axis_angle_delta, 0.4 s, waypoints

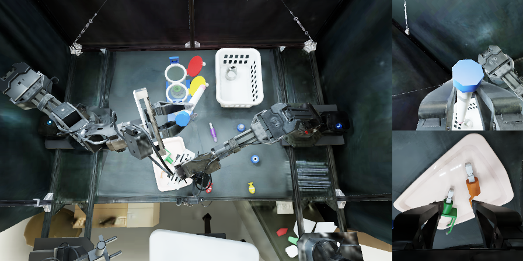R -186 78 48, 13 27 -95, -90 44 0, 43. L -127 0 536, 27 -96 -3, -76 -20 -61, 12. Camera -320 -10 1021, 29 0 -96, -1 -100 0

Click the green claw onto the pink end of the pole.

right position: 2.9 1.3 0.5; rotation: 0.44 -0.19 -0.88 18.3; gripper: 4.4
left position: 0.0 0.0 0.0; gripper: 0.0
